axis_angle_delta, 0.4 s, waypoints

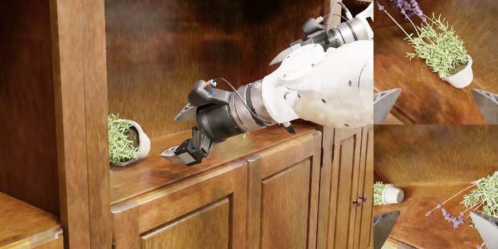R 474 -187 189, 77 49 -42, 34 -86 -37, 87. L 464 229 92, 92 5 -39, 29 -76 58, 86. Camera -91 884 284, 61 -76 -19, -78 -63 0

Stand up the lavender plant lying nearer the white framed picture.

left position: 7.9 -1.7 1.3; rotation: -0.80 0.11 0.59 28.6
